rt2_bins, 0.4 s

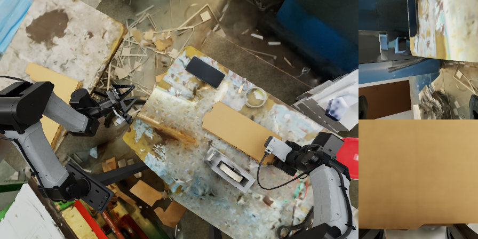R 454 -276 20, -1 21 -98, 100 -2 -1, 55. L 372 329 93, 84 -43 -35, -35 8 -93, 94. Camera 361 -26 807, 2 19 -98, 51 -85 -15

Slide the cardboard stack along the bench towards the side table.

0 128 145 128 131 129 129 111 128 128 128 128 128 128 13
